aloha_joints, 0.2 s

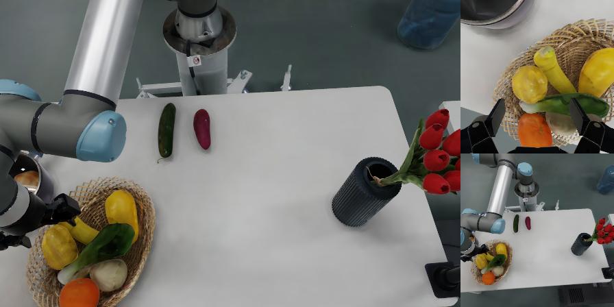R joints 104 -129 -66 -76 90 142, 754 53 131, -1 0 -100, -79 61 1, 87. Camera 796 459 858, -43 -19 -88, -41 91 1
[1.820, -2.250, -1.148, -1.328, 1.566, 2.471, 1.00]

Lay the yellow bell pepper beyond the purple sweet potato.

[1.807, -2.305, -1.079, -1.339, 1.571, 2.439, 1.00]
